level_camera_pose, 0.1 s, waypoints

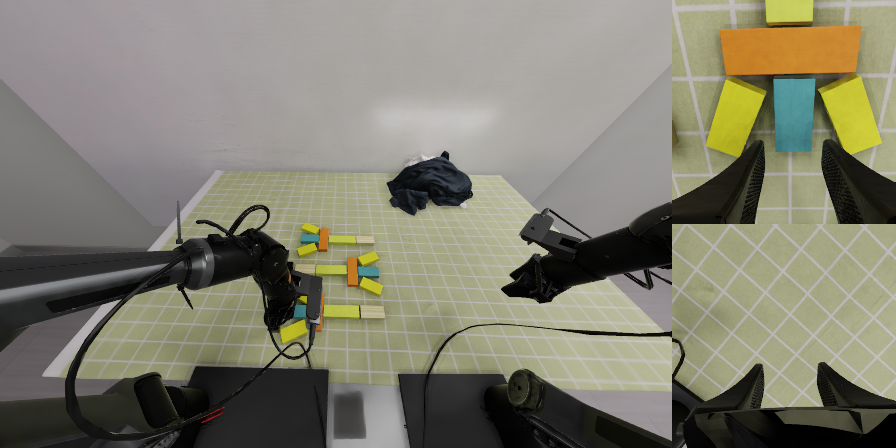R 394 387 188, -16 97 18, 76 1 65, 45. L -108 462 165, 1 100 0, -4 0 -100, 39. Camera 504, 1 73 68, 100 -1 0
R599597297484597518576501565045 L473615291501600500496500400039

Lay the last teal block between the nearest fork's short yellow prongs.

R599597297484597518576501565046 L471607293499600500497500400038
